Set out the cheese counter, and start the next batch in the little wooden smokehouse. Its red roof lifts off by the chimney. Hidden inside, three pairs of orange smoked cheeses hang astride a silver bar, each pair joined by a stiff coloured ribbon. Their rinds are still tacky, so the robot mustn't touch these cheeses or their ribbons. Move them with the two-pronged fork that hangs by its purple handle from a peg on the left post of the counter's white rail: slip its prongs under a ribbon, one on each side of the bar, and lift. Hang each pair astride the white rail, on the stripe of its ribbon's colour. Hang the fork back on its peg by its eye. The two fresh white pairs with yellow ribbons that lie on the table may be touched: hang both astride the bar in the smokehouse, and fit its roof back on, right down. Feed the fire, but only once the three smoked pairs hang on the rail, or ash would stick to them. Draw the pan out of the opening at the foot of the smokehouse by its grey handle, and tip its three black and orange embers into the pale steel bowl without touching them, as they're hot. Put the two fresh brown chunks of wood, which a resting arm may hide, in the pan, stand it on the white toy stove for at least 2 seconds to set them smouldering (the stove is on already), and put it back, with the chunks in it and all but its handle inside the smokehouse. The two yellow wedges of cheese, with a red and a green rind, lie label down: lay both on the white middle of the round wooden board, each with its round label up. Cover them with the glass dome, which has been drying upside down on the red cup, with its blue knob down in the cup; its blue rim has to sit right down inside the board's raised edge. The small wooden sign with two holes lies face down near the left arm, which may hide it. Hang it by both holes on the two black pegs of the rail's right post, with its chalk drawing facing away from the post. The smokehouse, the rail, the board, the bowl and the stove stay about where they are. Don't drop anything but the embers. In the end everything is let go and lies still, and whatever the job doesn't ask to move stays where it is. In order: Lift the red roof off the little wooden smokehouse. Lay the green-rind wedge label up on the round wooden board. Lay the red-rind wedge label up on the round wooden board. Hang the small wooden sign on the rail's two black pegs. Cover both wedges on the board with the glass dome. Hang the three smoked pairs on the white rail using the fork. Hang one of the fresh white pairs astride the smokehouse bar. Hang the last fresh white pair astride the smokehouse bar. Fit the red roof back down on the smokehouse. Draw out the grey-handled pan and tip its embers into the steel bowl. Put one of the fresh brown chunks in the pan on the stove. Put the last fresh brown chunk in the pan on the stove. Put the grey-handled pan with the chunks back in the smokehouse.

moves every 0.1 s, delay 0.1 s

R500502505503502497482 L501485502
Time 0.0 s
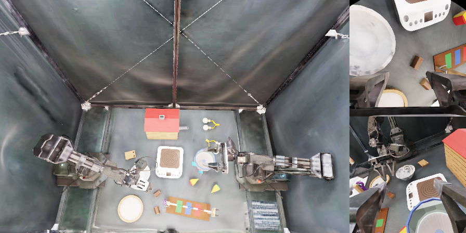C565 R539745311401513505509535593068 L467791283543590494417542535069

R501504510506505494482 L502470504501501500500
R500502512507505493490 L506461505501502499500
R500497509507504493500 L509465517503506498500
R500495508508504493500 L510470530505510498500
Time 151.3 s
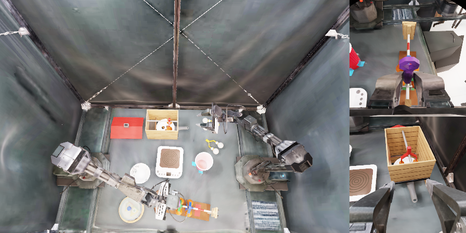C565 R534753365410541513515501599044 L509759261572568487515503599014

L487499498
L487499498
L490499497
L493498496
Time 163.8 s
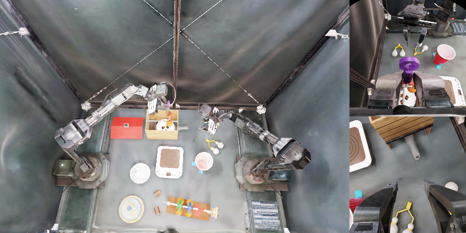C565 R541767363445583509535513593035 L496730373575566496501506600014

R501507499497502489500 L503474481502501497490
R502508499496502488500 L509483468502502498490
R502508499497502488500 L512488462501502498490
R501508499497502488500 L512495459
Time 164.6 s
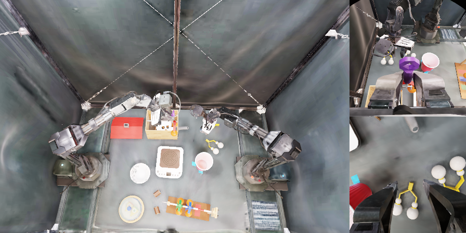C565 R544775361474597499547513588035 L503720353577564495503505600014

R503508499496502488500 L512501460501502500490
R502507499496502488500 L511501461
R502508499496502488500 L511502461501502500490
R502507499497503488500 L512501462
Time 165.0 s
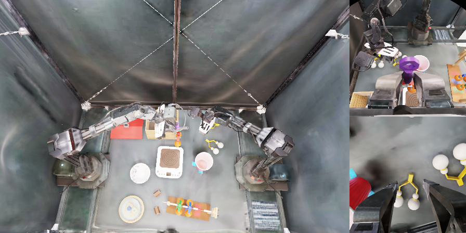C565 R546779360490599493552511585035 L508721338577564493505504600014

R502507499497503487500 L512501462501502499490
R502507499496502487500 L512501462
R502507499496502488500 L512502462501502500490
R502508499496502488500 L513503463
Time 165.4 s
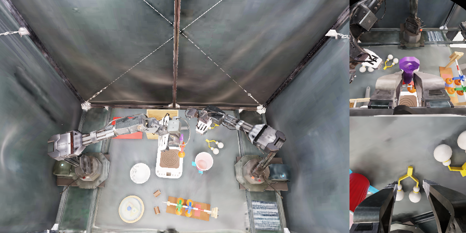C565 R547783360506599486557508582035 L512720324577563491508504600014

R502507500496503488500 L515503463501502500490
R502507499496503488500 L516503464
R503508499496503488500 L517503464501502499490
R503509498496502487500 L517502463
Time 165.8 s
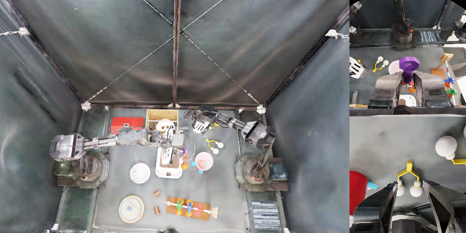C565 R549787359520595478562505578035 L517721309576564489510505599014

R504510498496502487500 L517501463502502499490
R504511497498501491500 L517501463
R505512497500501495500 L517501464502502499490
R505514496500500496500 L517501463
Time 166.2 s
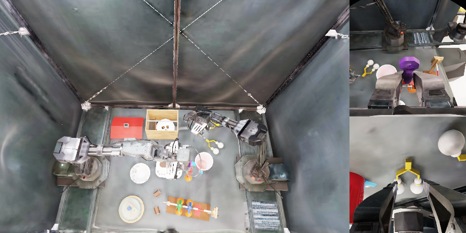C565 R551791358532591472565501576035 L521722297576564488511505599014

R504509496 L516501463501502500490
R503504497 L516502463
R501500499 L516501464501502500490
L516501464
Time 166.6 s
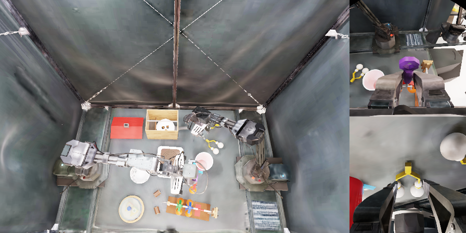C565 R551795357534589471566500576035 L527722281576564486514505599014

R501499498 L515500463502502499490
R501499498 L515500464
R501499498 L515501463502502499490
L516502463
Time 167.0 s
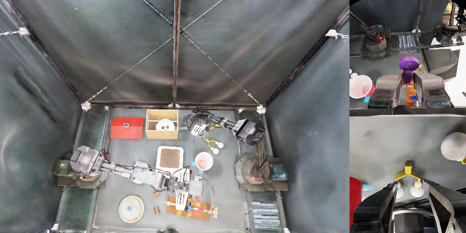C565 R552795357535589471565499576035 L532723267575564485516504599014

L514502470501501499490
R500498501 L510511479501501500490
L508520487
L507527496501500501490
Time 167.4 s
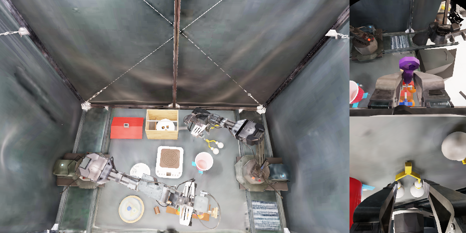C565 R552795357535589471565499576035 L535726256574565483519505598014

R500498501 L505533500502500502490
R499498500 L503535502502500503490
R499498500 L503531503
L503525503
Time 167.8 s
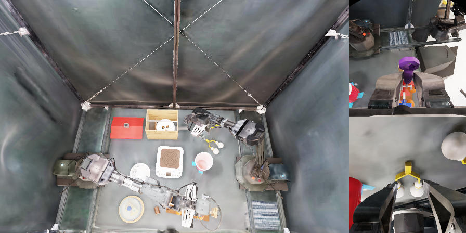C565 R552795357535589471565499576035 L537736254573566483519505598014

L502516504
L501514505502499501490
L501513505
L501513505
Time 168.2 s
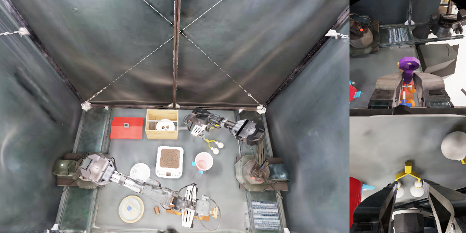C565 R552795357535589471565499576035 L537741254572567483518504598014

L501513504501500501490
L501512504
L502512504
L501512504
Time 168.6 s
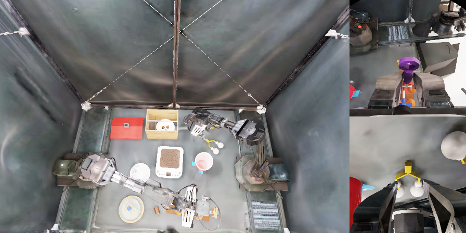C565 R552795357535589471565499576035 L537745254572568483519505598014

L501509505502500501490
L501507505
L501505505
L501501505
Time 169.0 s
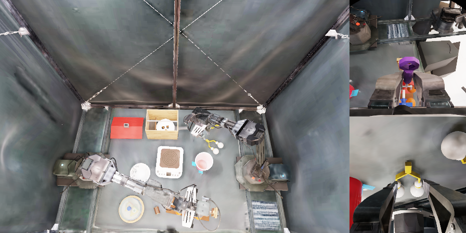C565 R552795357535589471565499576035 L537747253571569483519504598014

L501500505
L501500505
L501500504
L500500503
L500500503
L500499503
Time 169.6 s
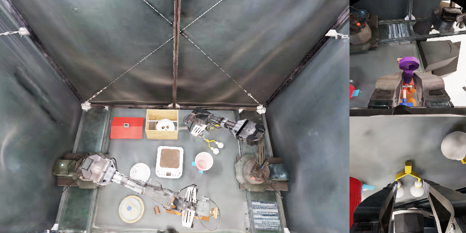C565 R552795357535589471565499576035 L537748254571569484519504598014

L500501503
L500500502
L501498502
L501498501
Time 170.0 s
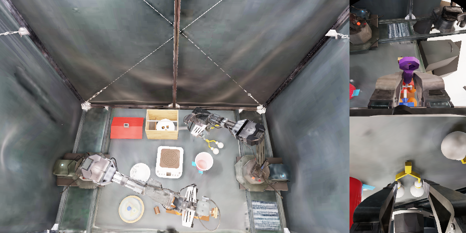C565 R552795357535589471565499576035 L537748254571569484519503598014

hold
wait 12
R504512496 L499509500
R508525492 L499518500
R507521493 L499516500
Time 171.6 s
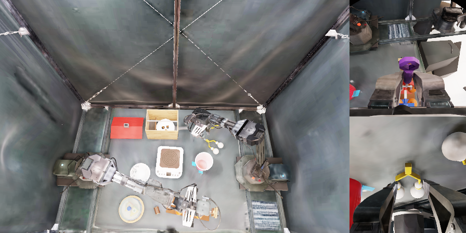C565 R552797356534590472565499576035 L538749254571568484519503598014

R507520493 L498516501
R508522493 L498518502
R507518495 L498521501
R505512496 L498521501
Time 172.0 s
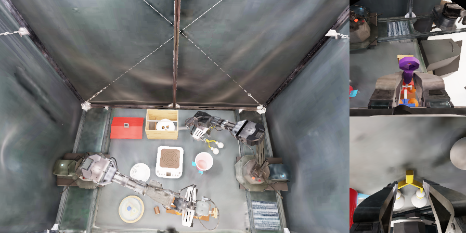C565 R554802355533590473565499576035 L538754254571568484519503598014

R503508497 L498515501
R503508497 L493510501
R503508497 L489506502
R503508496 L488501502
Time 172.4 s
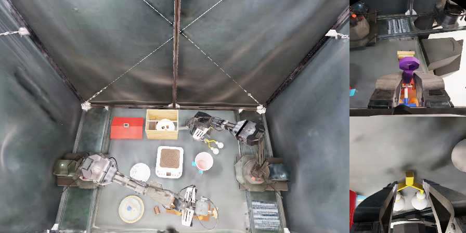C565 R554803355533590473565499576035 L538758254571568484519503598014

R503505497 L490496501
R501503498 L490497500
L489497500
L488497499
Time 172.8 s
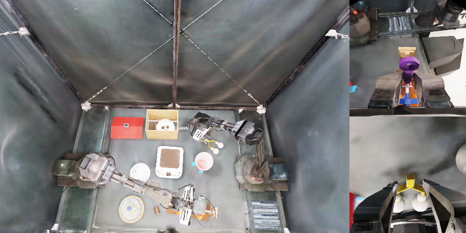C565 R555804354535590472565499576035 L535759256571569485518503598014

L487496499
L490497498
L493497498
L495499497
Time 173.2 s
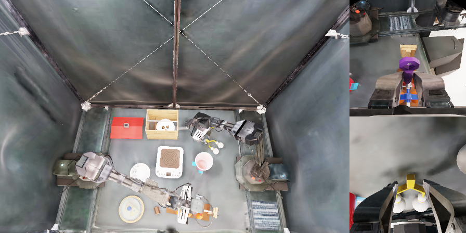C565 R555805354535589472565499576035 L533758257571569485518503598014

L495498497
L495498497
L495498497
L496498497
L497499497
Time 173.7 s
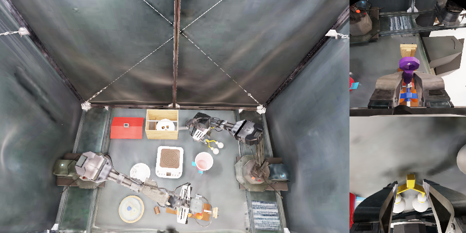C565 R555805354535589472565499576035 L532758257571569485518503598014

L498499498
hold
hold
hold
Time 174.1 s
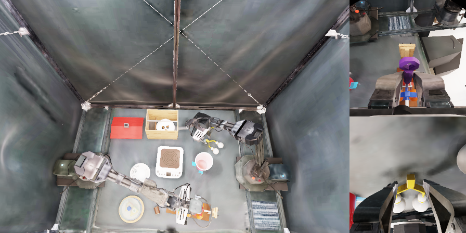C565 R555805354535589472565499576035 L532758256571569485518503598014

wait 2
R501500501500500501465 L500489500
R500500500501500501465 L500478500
R500500500500500500480 L501466500
R500499500500500501492 L501461499
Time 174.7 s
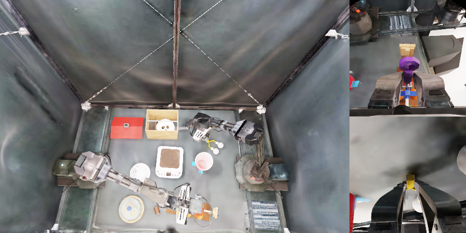C565 R555805354535590472565499576009 L531755256570570485518503598014

R500499500500500501492 L498458500
R500499500500500501492 L494455500
L493455500
L481468502499500497490
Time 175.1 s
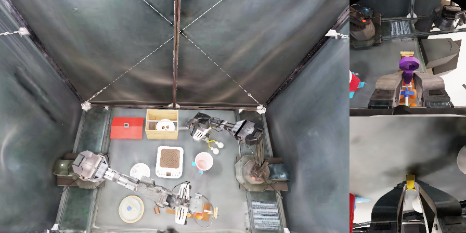C565 R555805354534590472565499576009 L530744257570570485518503598014

L469481504499500496490
L461490504499501496490
L473498503
L473501503500501498490
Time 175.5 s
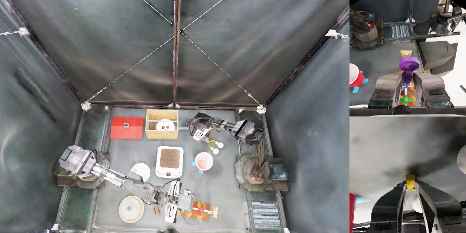C565 R555805354534590472565499576009 L520734258573566484518504598014

L469504506500500498490
L462502505500500497490
L474503503
L474505503501501499490
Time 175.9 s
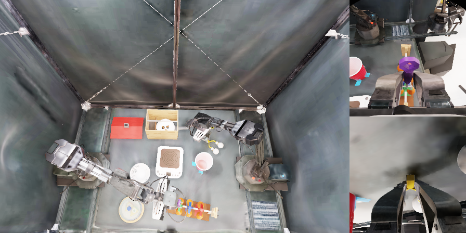C565 R555805354534590472565499576009 L508733260576563483518504598014

L470507506501500499490
L463505505501500498490
L475505502
L474508502501501499490
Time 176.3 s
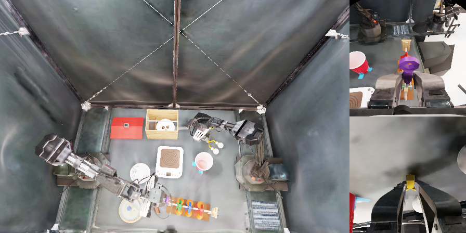C565 R555805354534590472565499576009 L496732262578560483518505598014

L470512505501500499490
L464512505501500499490
L475526503
L486540501
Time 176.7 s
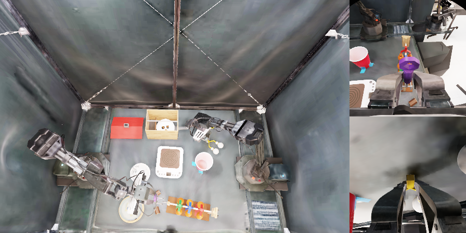C565 R555805354534590472565499576009 L485733264580557482518505598014

L494549501503501501490
L498551499503501501490
L500551499503501501490
L501553498503502502490
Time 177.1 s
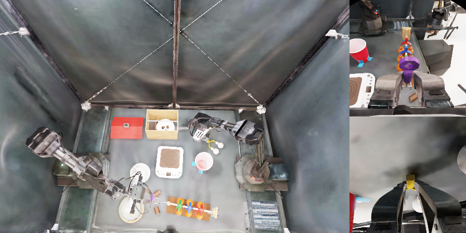C565 R555805354534590472565499576009 L481745265581556483517506598014

L502543499504502503490
L502544499504502504490
L503549501504500504490
L502552501504500503490
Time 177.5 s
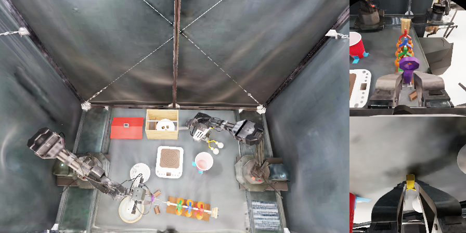C565 R555805354534590472565499576009 L481756265581555481518507598014

L502543502505501503490
L503538501505502503490
L504536502505501503490
L504534503505501503490
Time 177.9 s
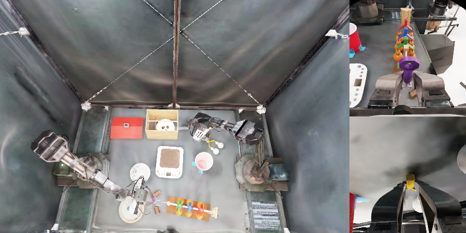C565 R555805354534590472565499576009 L482767264581556481518507598014

L502527504505500502490
L506521504504500502490
L509519504504500503490
L511517504504499503490
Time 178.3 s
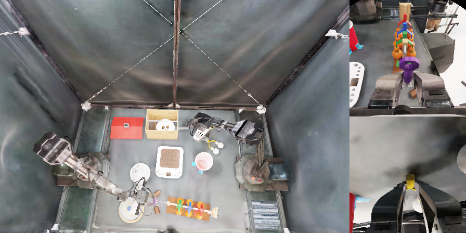C565 R555805354534590472565499576009 L483772263581556481520506598014

L510513505503498502490
L511510504502498501490
L513509504502498501490
L515509504502498502490
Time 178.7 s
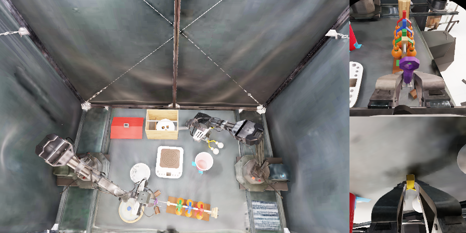C565 R555805354534590472565499576009 L484773263580557481520505598014

L515509504502498502490
L511509505502498502490
L508509505502498501490
L507509505502498501490
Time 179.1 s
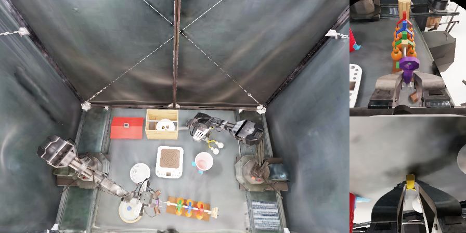C565 R555805354534590472565499576009 L486773263580557481520505598014

L506509505503498502490
L505509505502498502490
L505508505
L505507504
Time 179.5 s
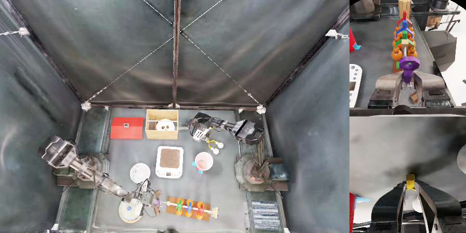C565 R555805354534590472565499576009 L487774263580558482519504598014

L503504503
L501502502
hold
hold
